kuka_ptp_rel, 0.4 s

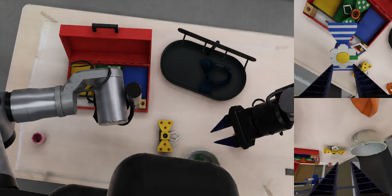R joints -29 -48 36 -71 -97 78 -22, 253 -184 115, -25 57 -78, -91 -42 -1, 31. L joints -49 43 -62 -111 52 89 -25, 278 114 153, 4 4 -100, 65 -76 -1, 48. Camera 137 10 1222, 18 2 -98, 14 -99 0

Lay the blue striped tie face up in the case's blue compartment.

R: PTP_REL {A1 0.91, A2 0.82, A3 -2.02, A4 -0.30, A5 1.54, A6 0.90, A7 0.24}
R: GRIP(30.2)
L: PTP_REL {A1 -3.95, A2 -3.39, A3 -3.82, A4 11.89, A5 0.02, A6 -6.83, A7 19.29}
L: GRIP(2.5)
